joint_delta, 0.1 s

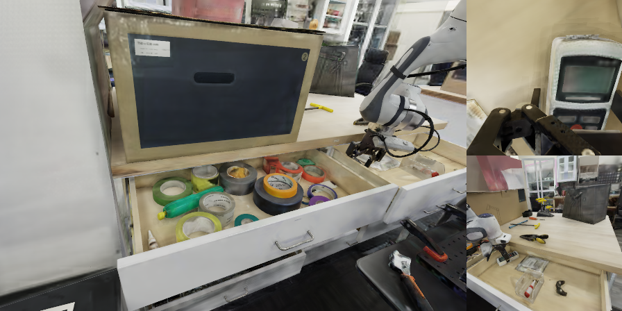R joints -11 35 -1 -129 30 171 -17, 523 -130 -123, 13 4 -99, 41 91 9, 76. Camera 33 704 313, 78 -41 -48, -42 -90 9

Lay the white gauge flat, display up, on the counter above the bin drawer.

R578524423525457480546501
